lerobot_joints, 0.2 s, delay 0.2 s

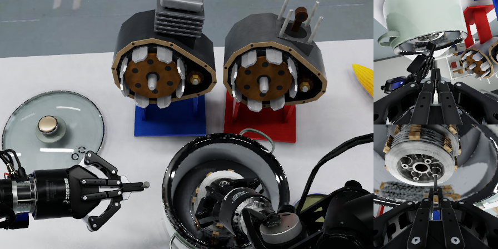R joints 98 -3 -26 105 141 12 45, 360 25 133, 53 33 -78, -53 85 0, 10. L joints -82 56 37 -89 -68 -43 30, 335 160 211, 24 -89 -40, 96 15 23, 4. Camera 96 67 902, 46 1 -89, 3 -100 0
{"right_j1.pos": 98.2, "right_j2.pos": -3.2, "right_j3.pos": -25.6, "right_j4.pos": 104.7, "right_j5.pos": 140.9, "right_j6.pos": 11.7, "right_j7.pos": 44.5, "right_grip.pos": 11, "left_j1.pos": -81.7, "left_j2.pos": 56.0, "left_j3.pos": 36.8, "left_j4.pos": -88.5, "left_j5.pos": -67.5, "left_j6.pos": -43.4, "left_j7.pos": 30.5, "left_grip.pos": 5}

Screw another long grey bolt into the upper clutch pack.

{"right_j1.pos": 98.1, "right_j2.pos": -3.2, "right_j3.pos": -25.7, "right_j4.pos": 104.8, "right_j5.pos": 140.9, "right_j6.pos": 11.4, "right_j7.pos": 44.2, "right_grip.pos": 0, "left_j1.pos": -81.6, "left_j2.pos": 56.3, "left_j3.pos": 36.7, "left_j4.pos": -89.0, "left_j5.pos": -67.9, "left_j6.pos": -43.3, "left_j7.pos": 30.3, "left_grip.pos": 0}
